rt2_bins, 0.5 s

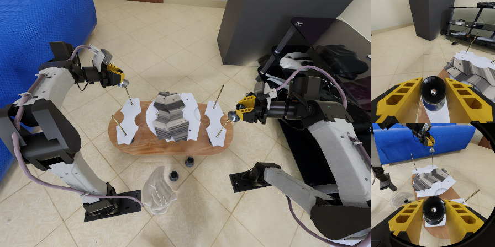R 232 -210 439, 47 78 -42, 86 -52 0, 35. L 500 245 401, 46 -81 -37, -87 -50 1, 36. Camera -31 75 835, 48 -15 -86, -17 -98 8

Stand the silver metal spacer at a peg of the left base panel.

0 129 135 124 128 127 129 255 127 128 105 125 128 128 255
